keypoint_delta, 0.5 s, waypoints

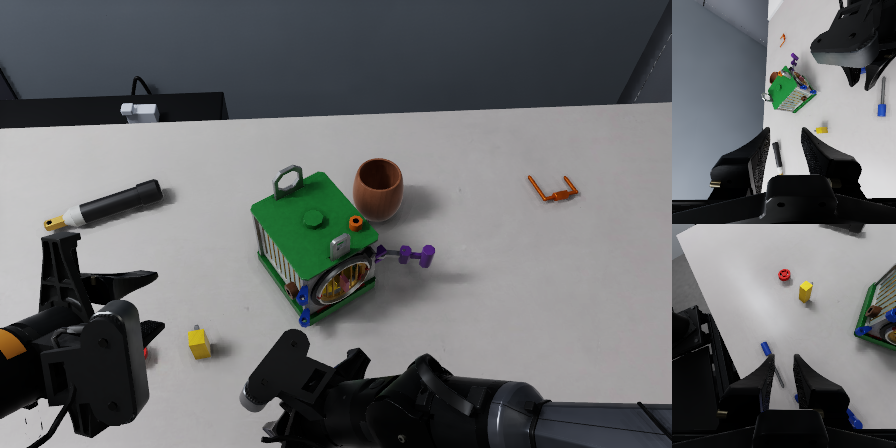R -56 627 197, -57 80 21, 51 14 85, 25. L -172 462 245, 43 57 70, 5 76 -65, 40. Camera 719, 0 81 59, 100 0 0

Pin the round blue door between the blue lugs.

R473496488567539459542531461 L500500500500504496500497503
